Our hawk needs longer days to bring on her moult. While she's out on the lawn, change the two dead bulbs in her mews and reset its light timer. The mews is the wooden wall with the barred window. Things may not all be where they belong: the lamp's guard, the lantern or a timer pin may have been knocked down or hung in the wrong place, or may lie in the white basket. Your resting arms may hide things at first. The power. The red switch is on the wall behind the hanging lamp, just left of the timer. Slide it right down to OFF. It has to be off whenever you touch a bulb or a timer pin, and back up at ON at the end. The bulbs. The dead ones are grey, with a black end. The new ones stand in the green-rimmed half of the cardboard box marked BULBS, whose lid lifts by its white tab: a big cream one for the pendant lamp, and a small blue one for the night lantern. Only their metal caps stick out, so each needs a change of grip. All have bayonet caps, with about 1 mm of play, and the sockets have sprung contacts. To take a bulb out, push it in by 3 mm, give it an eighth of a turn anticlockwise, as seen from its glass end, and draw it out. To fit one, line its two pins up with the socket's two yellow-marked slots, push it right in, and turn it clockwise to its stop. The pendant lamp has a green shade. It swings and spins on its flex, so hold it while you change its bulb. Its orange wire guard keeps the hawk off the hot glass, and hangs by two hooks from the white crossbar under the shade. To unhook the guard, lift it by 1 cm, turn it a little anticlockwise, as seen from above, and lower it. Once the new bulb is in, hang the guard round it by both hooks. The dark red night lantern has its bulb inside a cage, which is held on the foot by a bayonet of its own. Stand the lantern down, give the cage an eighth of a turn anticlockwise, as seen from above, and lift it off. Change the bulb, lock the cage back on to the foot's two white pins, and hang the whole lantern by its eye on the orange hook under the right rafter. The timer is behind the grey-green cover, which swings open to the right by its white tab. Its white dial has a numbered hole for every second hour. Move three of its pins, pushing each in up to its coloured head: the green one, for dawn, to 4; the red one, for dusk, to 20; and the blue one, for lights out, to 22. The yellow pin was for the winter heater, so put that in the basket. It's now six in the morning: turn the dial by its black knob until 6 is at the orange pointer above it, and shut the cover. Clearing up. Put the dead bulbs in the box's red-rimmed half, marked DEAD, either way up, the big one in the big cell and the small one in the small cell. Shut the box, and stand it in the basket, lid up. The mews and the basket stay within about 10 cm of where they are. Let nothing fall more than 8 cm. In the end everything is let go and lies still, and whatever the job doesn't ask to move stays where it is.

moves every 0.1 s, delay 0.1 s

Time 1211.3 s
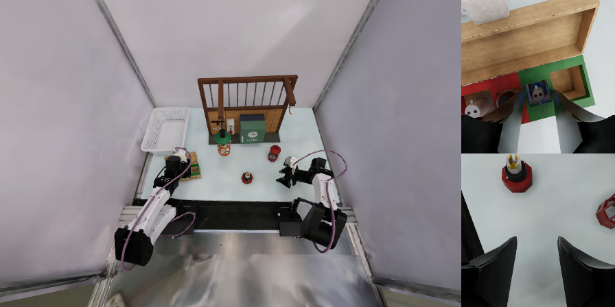C559 R556710341419542542546499589050 L431717357505566575600499494026

L500500500500500500474
L500500500500500500487
L500500500500500500487
L500500500500500500487
L500492500
L500484500
L500476500
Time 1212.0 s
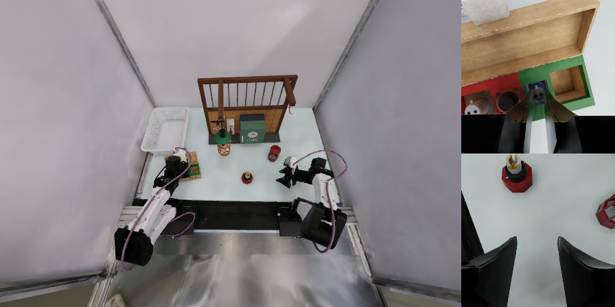C559 R556710341419542542546499589050 L431717357505566575600499494014

L500468500
L500457500
L499453499
L499449497
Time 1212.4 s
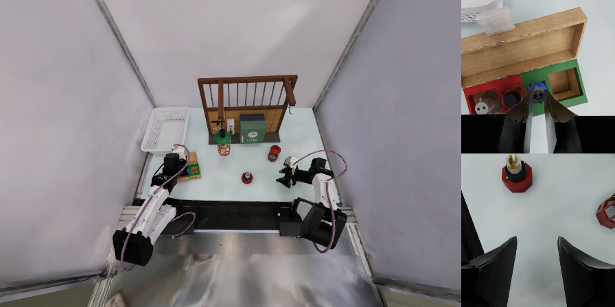C559 R556710341419542542546499589050 L431710357505566575600499494014

L499448497
L499464495
L499481493497500501490
L499496491496500501490
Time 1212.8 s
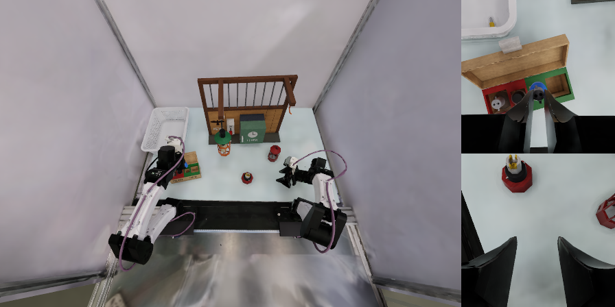C559 R556710341419542542546499589050 L431695359505563577600499494014

L499499492496500501490
L500496495
L500494496
L501493498
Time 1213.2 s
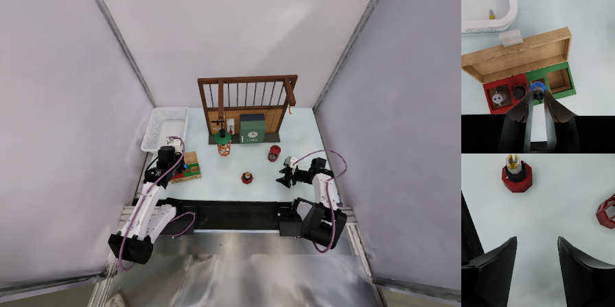C559 R556710341419542542546499589050 L431697357504566575600499495014

L501493500
L501496500
hold
hold
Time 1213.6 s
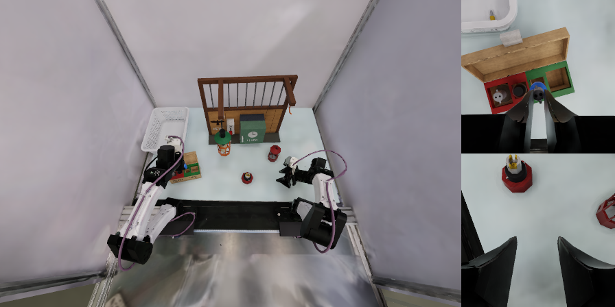C559 R556710341419542542546499589050 L431695356505566575600499494014

hold
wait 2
L516495499496499489490
L532491496491497478490
R483487498500499508500 L546487494487496468490
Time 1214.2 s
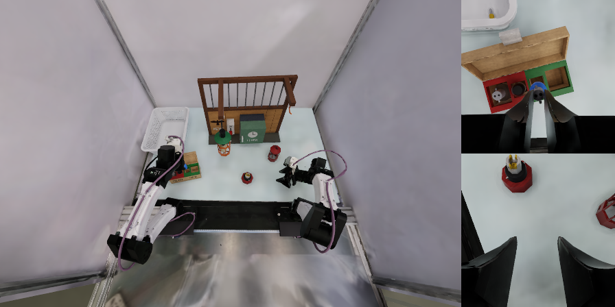C559 R556710341419542542546499589050 L432694356506567574600496496014

R465475496500497515500 L554488491484496462490
R449464494500496522500 L556490487481496459490
R442459493498497527500 L558490485480496458490
R443456496495499530500 L560487484480496457490
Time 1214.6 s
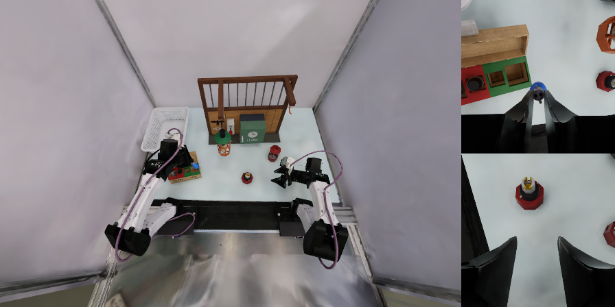C559 R546705338414534538540499592050 L445691356524572565594465503014

R442451500493499532500 L561484484481496457490
R438447501494499533500 L561482486481496457490
R436440504497501534500 L561480489482495456490
R438438509499505532500 L560480491482495456490
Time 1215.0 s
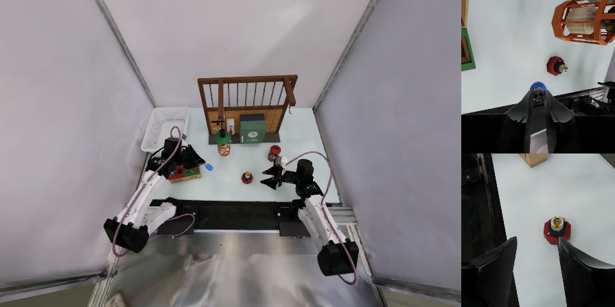C559 R530698334406517528530513594050 L461687352548569554574435516014

R441438515501507531500 L559483491481495456490
R448447522502510525500 L558483491481496456490
R459457530503513519500 L558479492482495456490
R479463531506515515500 L541480496488496466490
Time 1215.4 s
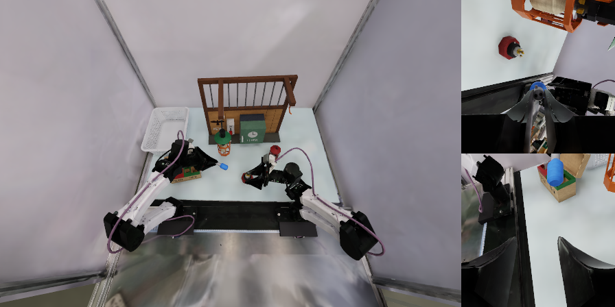C559 R511691331402502520520525595050 L478685349569556546545417534014

R491461526508513513500 L525481499494498477490
R498458520511511512500 L510484503499498486490
R499464515509508510500 L504491502501500492490
R499469513508507508500 L502497500501501495490
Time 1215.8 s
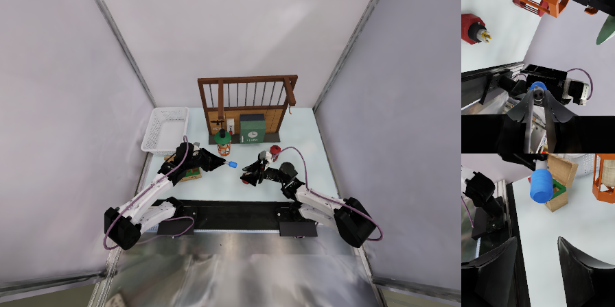C559 R508689336404498528526526593050 L486680348578544545525413543014

R499473511507506508500 L501501498501502497490
R500476510506505507500 L501502497
R500484506504503505500 L499502498
R501492503502502502500
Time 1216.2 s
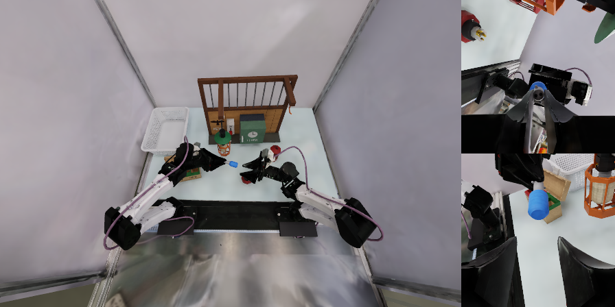C559 R508683339406491531529523593050 L487680347580542544523412542014

R500497501
R500501500
R500503499 L499502501
R500505499 L499502500
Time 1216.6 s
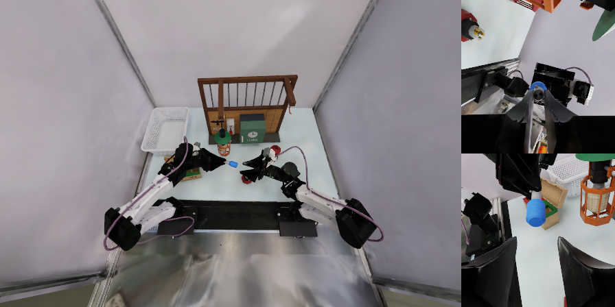C559 R508680339406488533530521593050 L487679347580541544522412542014

R500505499 L500502500
R500505499 L500502500
R500505499 L500502500
R500504499 L500502500
R500503499
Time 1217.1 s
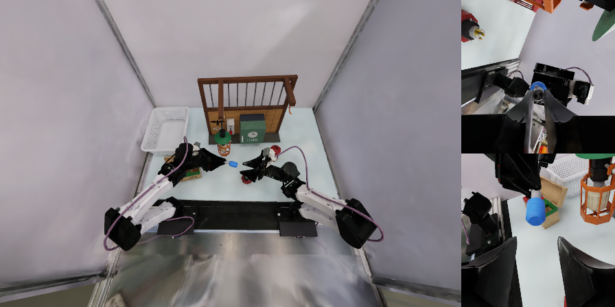C559 R508681339406489533530522593050 L487680347580541544522412541014

R500502499
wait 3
R492498501
R486495503501500500500
R485495503
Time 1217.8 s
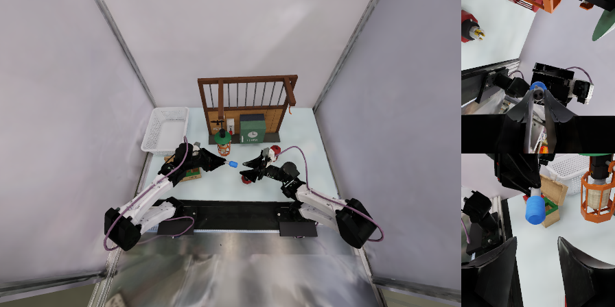C559 R507681339406489532529523593050 L487680347580541544523412541014

R486493507502502501500
R489494510503504501500
R489490510504504502500
R491488509505503503500
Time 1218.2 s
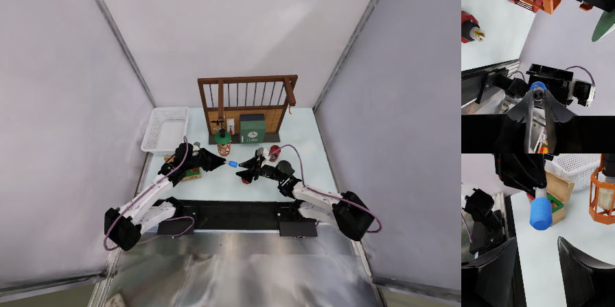C559 R502683339405493530528525593050 L487680348580541544523412541014

R493489509505503503500
R493490509504503503500
R491489508504503502500
R490489508504503503500
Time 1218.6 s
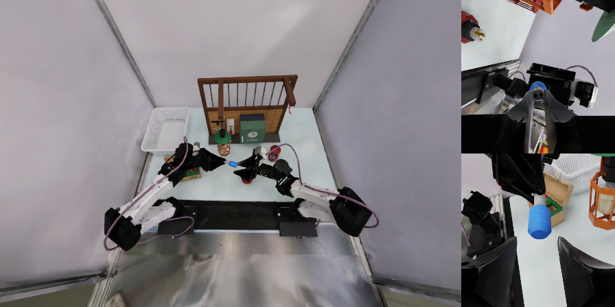C559 R500682340405492531528524593050 L487680348580541544523412541014

R492489507504503503500
R495492507504503502500
R498492506504503502500
R499490506504503503500
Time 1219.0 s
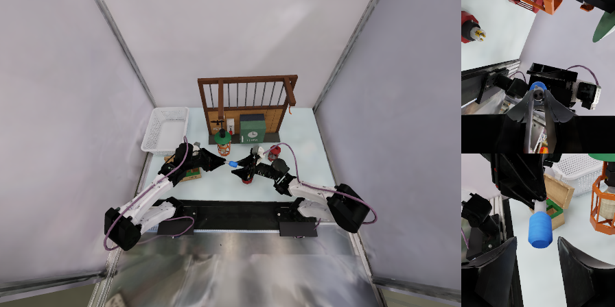C559 R498682341405492531528524593050 L487680348580541544523412541014

R499491505504502502500
R499492505504502502460
R499493504503502502460
R500496503502502502461
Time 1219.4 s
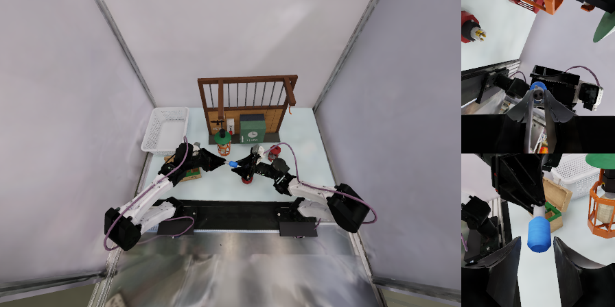C559 R498681342406491532529522593032 L486680348580541544523412541014

R500496501501501501476
R500496501501501501476
R500496501501501501476
R500497500
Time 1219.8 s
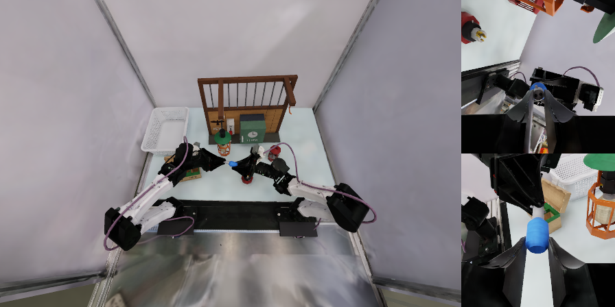C559 R498680342406491532530522593025 L486680348579541544523412541014

R500496500
R500497500
R500497500
R501497500
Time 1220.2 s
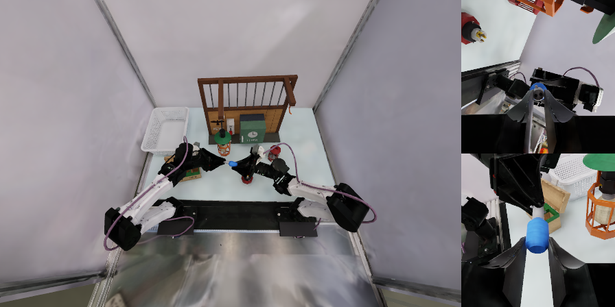C559 R497680342406491533530522593025 L486680348579541545523412541014

R501497500
R501497500
R501497500
R501497500
R501497500
R501497500
R500497500
R500498499
R500498499 L500500499499500500524
R500498499 L500500499499500500524
L500500499499500500522
R499505499
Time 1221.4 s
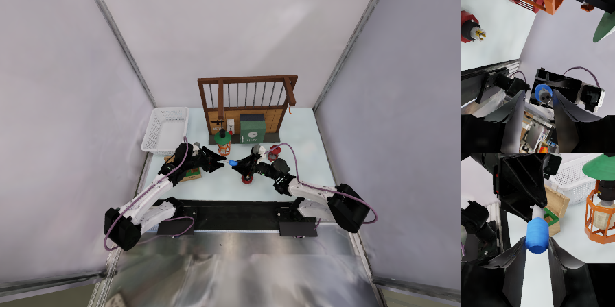C559 R498678342406487533530520593025 L486680347580541544523412542036

R499509500498499498490 L499500502
R499508500498499498490 L499501502
R499508500498499498490
R498508499498499498490
R499508499498499498490
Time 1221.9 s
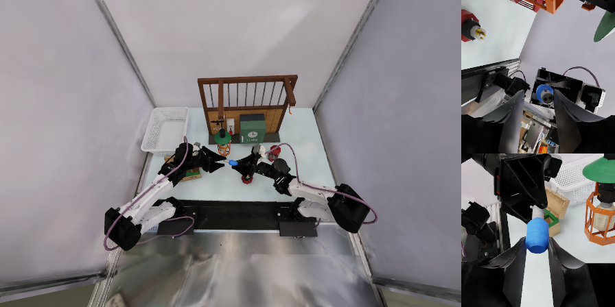C559 R498678342406487533530520593025 L486680347580541543523412542037

R499506499 L490494496
R500505499 L480489491
R500504499 L471483485
R500503499 L467478481
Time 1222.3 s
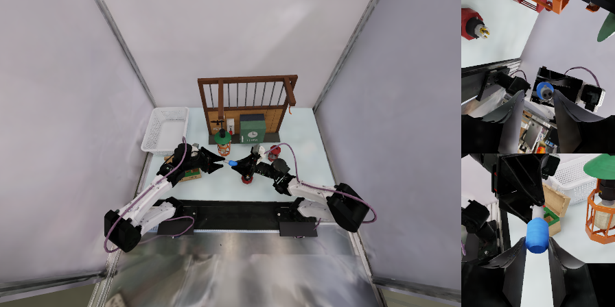C559 R497679342406488532530520593025 L484680346579543544522413544037

R500503500 L478482483502503500500
R500503499 L490486487502504500500
R505509502490505491490 L499491490502505500500
R509515503482510483490 L501493494502504500500
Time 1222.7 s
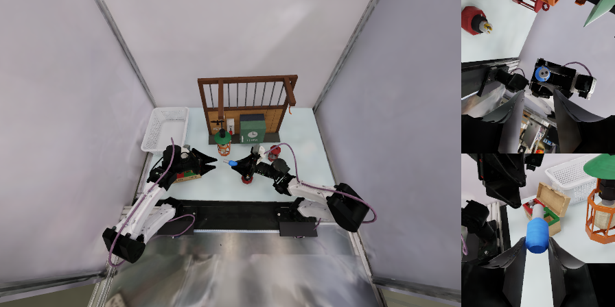C559 R497679342406489533530521593025 L476676343578542545521413544037

R513518506475515476490 L501491497504503500500
R516522507471518472490 L501490498504503499500
R519536508467519467490 L511507498510501501533
R523550507463521463490 L521526497515500502533
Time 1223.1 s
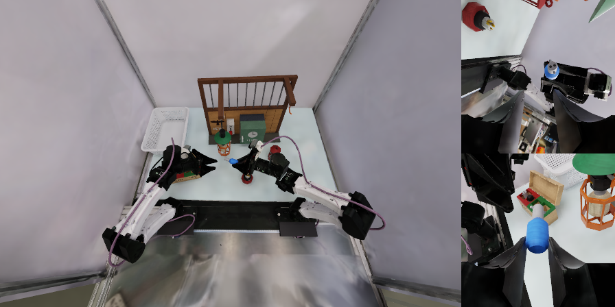C559 R499676344409508542542530586025 L476676342579543544523413544041

R526554504462521462490 L530545499519497504524
R528551502463521463490 L532555502520494505500
R530547500464521464490 L530549513523489503500
R532542498465521465490 L530542519525487501500
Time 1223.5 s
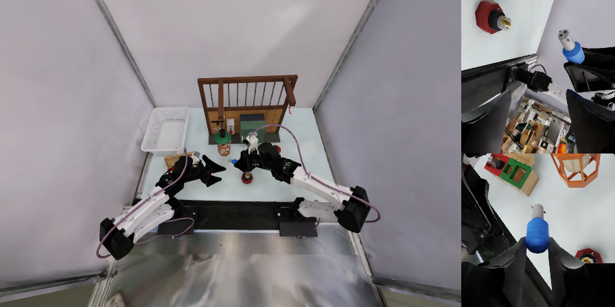C559 R502685347426549546566538565025 L486692335580543542532410530070

R532537496466521465490 L530541521526486499500
R534534495467521465490 L531538520527486498500
R535532493468521465490 L531532519529487496500
R537530492468521465490 L532524518531488493500
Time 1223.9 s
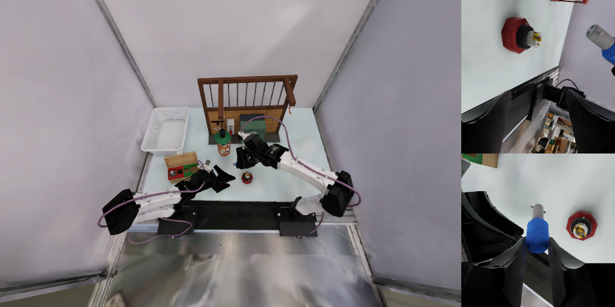C559 R505693348452580536585532542025 L495714335574545550542411518070

R539528493468521465490 L523500518527489489500
R540525493468521465490 L516483516523490486500
R538523491473519469490 L507474513517492486500
R536521488477516473490 L500466513513492486500
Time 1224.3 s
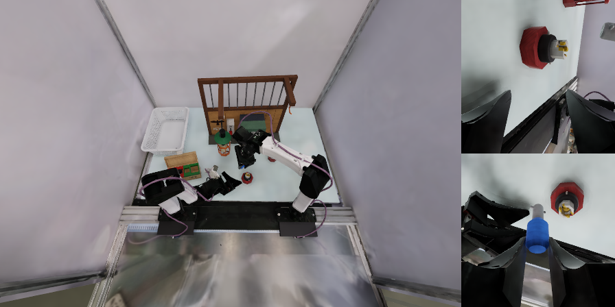C559 R509701350481597515597516519025 L502726336571539559545411504070

R531519486484511481490 L497472510509494489500
R525517488490507487490 L494484506505495494500
R520511492495505491490 L493491504503496497500
R517508492496504492490 L494494503502496498500
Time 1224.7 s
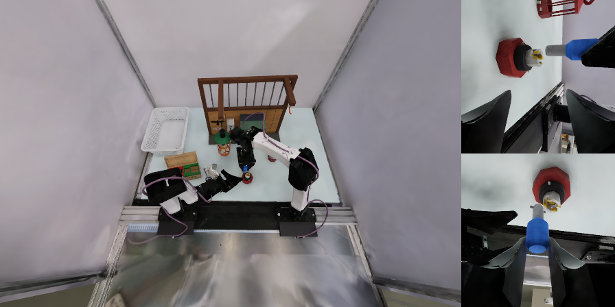C559 R513707349495600503599504509025 L503720339572528564537407499070

R517508492496503493490 L497494502502498498500
R517507493496503493490 L499496501
R517507493496502493490
R517507493496502493490
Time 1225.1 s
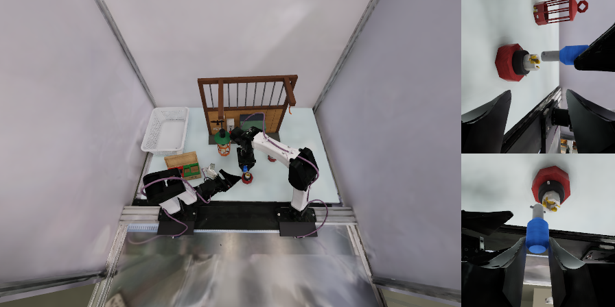C559 R513707349496600502600504508025 L502718340570524567535406498070

R515506494497502493490 L500501498
R512504495498502494490 L500502498
R507501496499501496490 L500502498
R504501498 L500502498
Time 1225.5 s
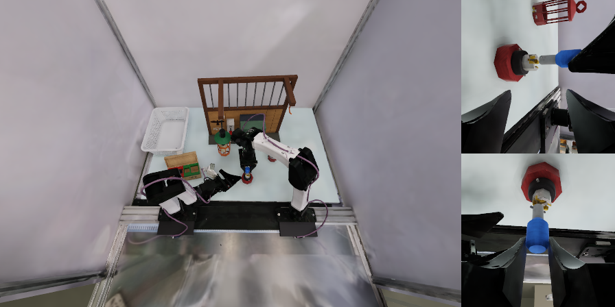C559 R516709348501600500600499507025 L502717340570524567534406498070

R502500499 L501502498
R500500499 L500502499
L500502499
L500502499
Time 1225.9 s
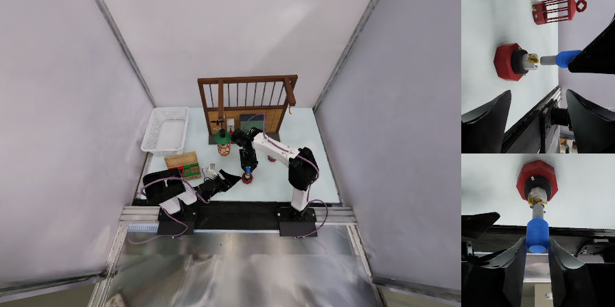C559 R517709347503600500600497506025 L502717339571524566534406498070

L500502499
R500502499
R500504499501500502490
R501505498502500502490
R499504500504500504490
R496499503505500505490
R496499503504500504490
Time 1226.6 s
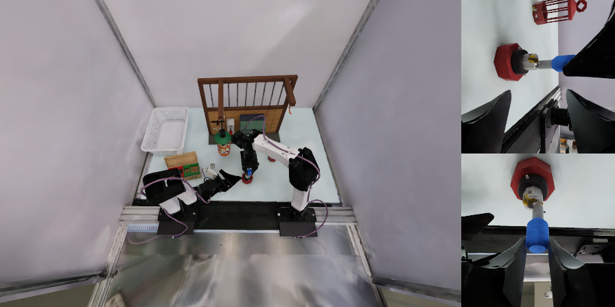C559 R519711345503600499600497506025 L502718339571524566534406498070

R495499504503500503490
R496499503503500503490
R496499503502500503490
R496499503502500503490
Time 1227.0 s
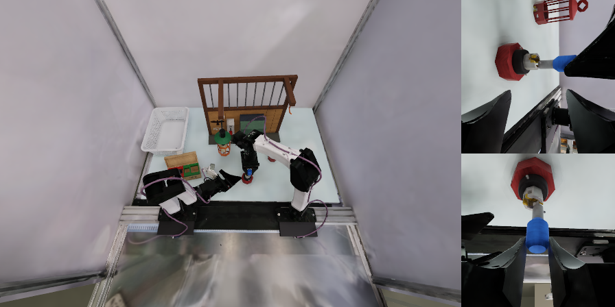C559 R519711345503600500600497506025 L502718339571525566535406498070

R496499503502500502490
R496499503502500502490
R496499503
R496499503
R496499503
R496499503
R497499503
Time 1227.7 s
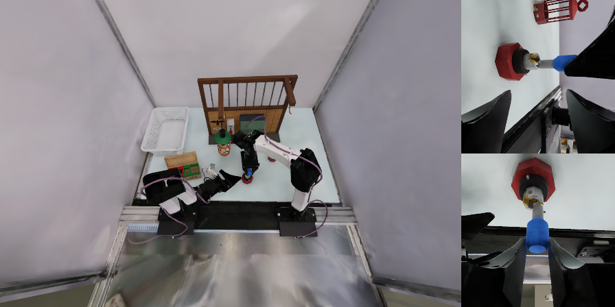C559 R519711345502600500600498506025 L502718339571525566535406498070

R497499502
R498499501
hold
hold
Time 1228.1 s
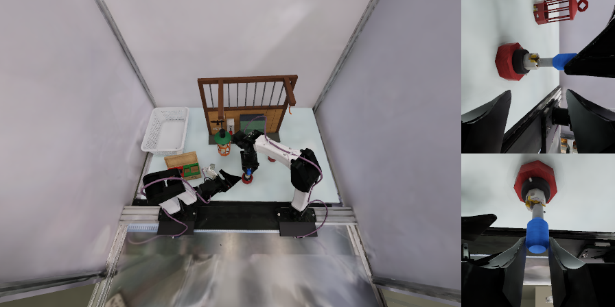C559 R518711347500600502600499506025 L502718339571525566535406498070

R503499497
R504499496
R504499496
R503499496499499500490
R502499497500500501490
R501499498
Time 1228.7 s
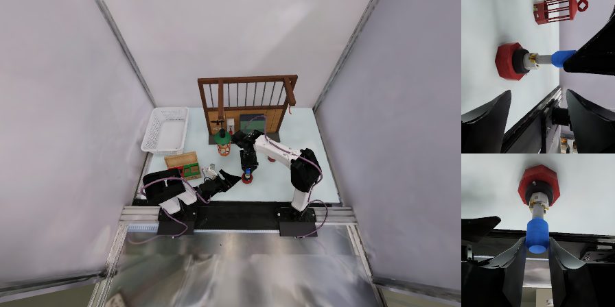C559 R517711347500600503600500505025 L502718339571525566535406498070

R500498499
R499498500
hold
hold
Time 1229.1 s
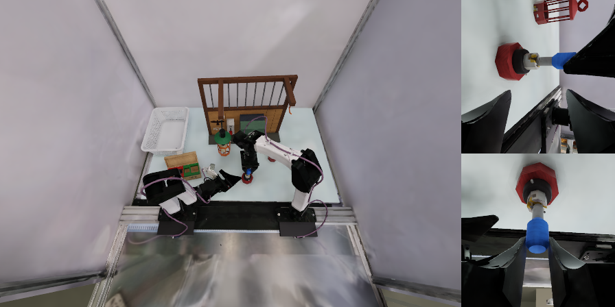C559 R518711346500600503600500505025 L502718339571525566535406498070

hold
hold
hold
hold
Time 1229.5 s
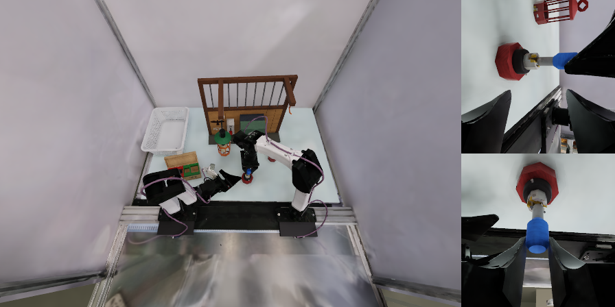C559 R518711346499600503600501505025 L502718339571525566535406498070

hold
R499502500
R499505500
R500508499
R500509499
R500507500
R499503500
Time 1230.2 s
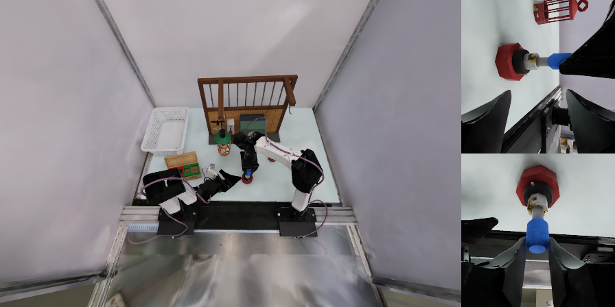C559 R518713346499600503600501505025 L502718339571525566535406498070

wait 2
R500504500
R500507500
R500507500
R500509500
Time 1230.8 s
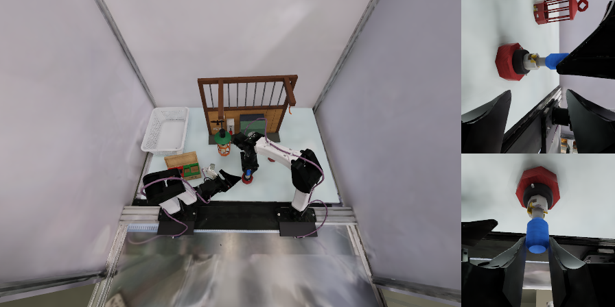C559 R518714346499600503600501505025 L502718339571525566535406498070

R500510500
R500510500
R500508500
R499508500
